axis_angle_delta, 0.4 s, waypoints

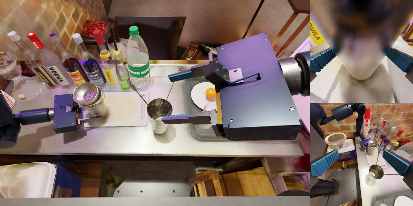R 314 -29 387, 15 87 -48, 98 -17 0, 91. L 486 262 60, 30 -92 -25, -95 -31 0, 92. Base. Head 0 57. Camera 153 3 618, 54 1 -84, -1 -100 -1

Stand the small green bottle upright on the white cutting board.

right position: 0.0 0.0 0.0; rotation: -0.67 -0.49 -0.55 0.6; gripper: 9.2
left position: -1.1 2.9 1.1; rotation: 0.96 -0.28 -0.04 0.8
base: 0.0 0.0 0.0
head: 0.0 -0.2
